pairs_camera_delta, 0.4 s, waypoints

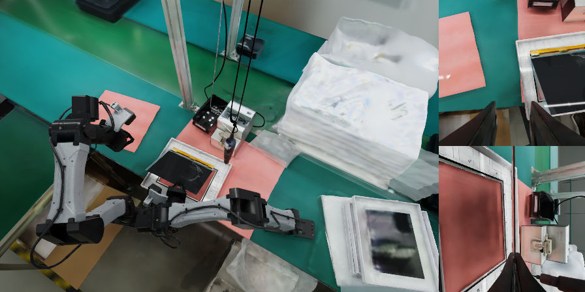R -152 145 880, 1 -56 83, 26 -80 -55, 2. L -320 -30 811, 26 2 97, 83 50 -23, 34. Camera 974, 2 -46 -89

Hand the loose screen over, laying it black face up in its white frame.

R: position x=+12 y=-8 z=+0 rotation rx=+4.3 ry=+4.8 rz=-2.6 grip=-2 | L: position x=-1 y=+0 z=+0 rotation rx=+0.0 ry=-0.2 rz=-0.2 grip=+1
